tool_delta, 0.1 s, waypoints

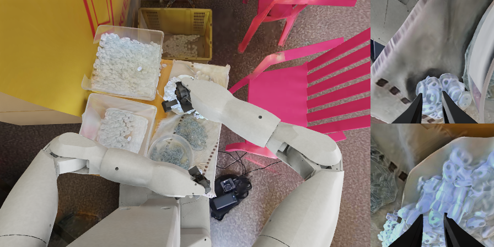R 9 913 245, 0 100 -1, -37 1 93, 24. L 42 938 -78, -3 100 6, -53 -6 85, 22. Camera 959, 0 99 17, 100 0 0

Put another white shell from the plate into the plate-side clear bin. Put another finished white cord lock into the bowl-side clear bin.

R500500503500500499501 L503498504499500500499
